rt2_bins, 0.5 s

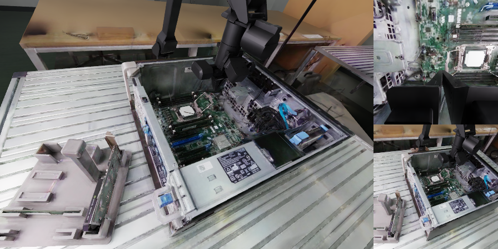R 243 238 115, 0 0 -100, 53 -85 0, 0. Camera 678 157 398, -66 2 -75, -13 98 14

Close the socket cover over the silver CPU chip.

0 127 130 111 128 128 128 255
